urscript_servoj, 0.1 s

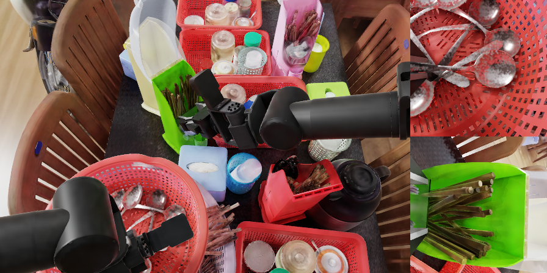R joints -79 -37 109 -91 -97 7 -28, 580 -64 183, 68 35 -64, 46 -89 0, 53. L joints -90 43 -114 -130 95 69 36, 292 147 157, 22 0 -98, -97 -15 -21, 13. Camera 142 35 880, 46 -14 -88, -30 -95 0
servoj([-1.3865, -0.6405, 1.8982, -1.5798, -1.6871, 0.1205, -0.4938]) # right
rq_move(128) # right
servoj([-1.5792, 0.7475, -1.9823, -2.2619, 1.6582, 1.2003, 0.6216]) # left
rq_move(224) # left

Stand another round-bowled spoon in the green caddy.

servoj([-1.3865, -0.6405, 1.8982, -1.5807, -1.6871, 0.1205, -0.4946]) # right
rq_move(127) # right
servoj([-1.6236, 0.7659, -1.9599, -2.2888, 1.7117, 1.2224, 0.6313]) # left
rq_move(255) # left
